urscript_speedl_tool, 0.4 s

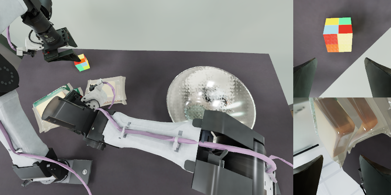R -294 454 129, -69 56 46, 46 83 -31, 62. L -317 473 410, 1 100 2, -36 -1 93, 82. Camera 561, -2 92 39, 100 2 0

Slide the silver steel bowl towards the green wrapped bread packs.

speedl(in_tool([0.138, 0.047, -0.070, -0.09, -0.41, -1.09]), a=5) # right
rq_move(92) # right
speedl(in_tool([0.000, 0.000, 0.000, 0.00, 0.00, 0.00]), a=5) # left
rq_move(15) # left
